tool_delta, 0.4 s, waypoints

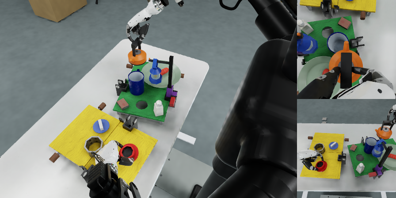R -53 477 699, -17 91 -39, -91 0 41, 18, tips -17 122 198, -18 160 214, -29 117 165, -49 121 160, -70 124 156. L -78 647 295, 52 74 42, -65 3 76, 51, tips 19 95 206, 20 175 208, 30 114 157, 51 119 153, 72 124 149. Camera 697, 0 77 64, 100 0 0

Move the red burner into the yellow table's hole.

R500500500501500500482t500500500i500500500 L509502499501504504451i500500500
